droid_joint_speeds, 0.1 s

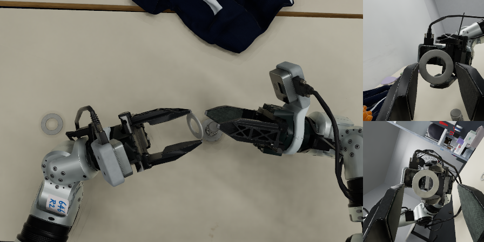R joints -52 -34 17 39 76 58 71, 311 -40 150, 16 95 28, 39 20 -90, 52. L joints -38 30 -23 17 -34 -33 -54, 301 2 156, 21 -95 24, -90 -28 -34, 35. Camera 241 10 683, 13 0 -99, -3 -100 0

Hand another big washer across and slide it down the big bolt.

[0.07, 0.12, -0.06, -0.03, 0.14, 0.04, -0.10, 0.36, -0.15, -0.21, 0.05, 0.57, -0.24, -0.48, -0.49, 1.00]
